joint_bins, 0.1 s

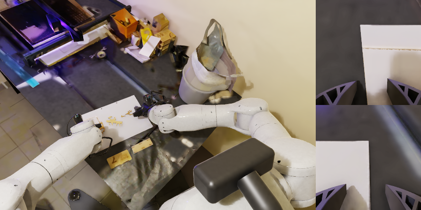R joints -44 -53 1 -87 89 5 -49, 502 -108 14, 70 5 -71, 7 -100 0, 42. L joints 28 -46 11 -92 -115 8 49, 483 187 16, 50 3 -87, 7 -100 1, 43. Camera 68 182 940, 38 -35 -86, -43 -89 17

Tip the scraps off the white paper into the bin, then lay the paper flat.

128 128 128 128 128 128 128 118 128 128 128 128 128 128 128 118
